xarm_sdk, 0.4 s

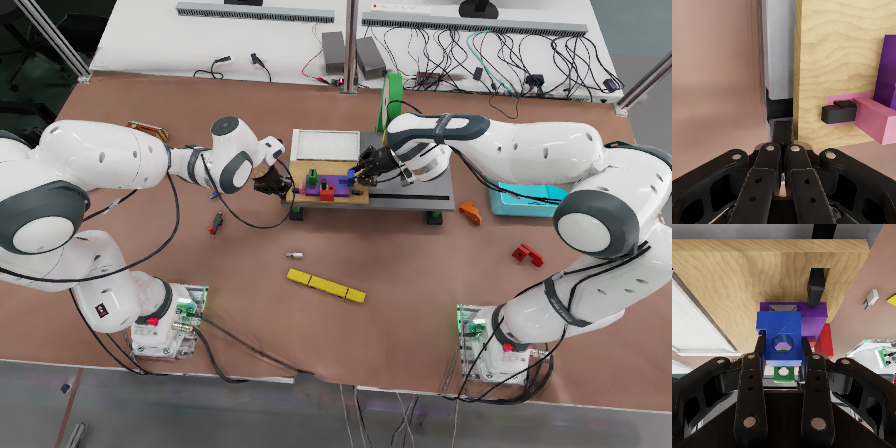R 414 -42 202, -3 71 -71, -100 -4 0, 33. L 359 183 145, 1 -26 -97, 3 -97 26, 1. Camera -163 -22 1113, 41 2 -91, 7 -100 1
right.set_servo_cartesian([414.4, -42.3, 202.4, 179.9, 44.9, -88.1])
right.set_gripper_position(318)
left.set_servo_cartesian([358.7, 182.6, 145.4, 164.9, -0.2, 2.0])
left.set_gripper_position(7)

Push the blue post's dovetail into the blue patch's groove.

right.set_servo_cartesian([413.3, -26.4, 203.8, 180.0, 44.8, -87.7])
right.set_gripper_position(0)
left.set_servo_cartesian([358.7, 182.6, 145.4, 164.9, -0.2, 1.9])
left.set_gripper_position(3)
